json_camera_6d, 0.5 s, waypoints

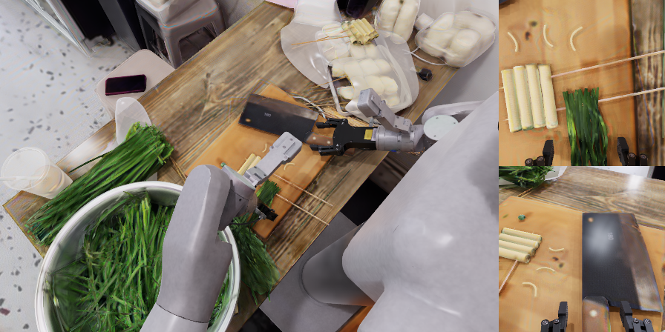R 172 -72 779, -84 -7 54, 30 -88 36, 56. L 18 81 722, 22 12 97, 75 61 -25, 70. Camera 751, 0 -38 -92
{"right": {"position": [0.172, -0.072, 0.779], "rotation": [-0.448, -0.467, -0.762, 0.304, -0.882, 0.361], "gripper": 0.056}, "left": {"position": [0.018, 0.081, 0.722], "rotation": [0.617, -0.786, -0.041, 0.755, 0.606, -0.252], "gripper": 0.070}}

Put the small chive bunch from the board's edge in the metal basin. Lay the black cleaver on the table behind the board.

{"right": {"position": [0.168, -0.069, 0.794], "rotation": [-0.451, -0.470, -0.759, 0.311, -0.879, 0.361], "gripper": 0.039}, "left": {"position": [0.019, 0.088, 0.736], "rotation": [0.617, -0.786, -0.033, 0.754, 0.604, -0.258], "gripper": 0.052}}
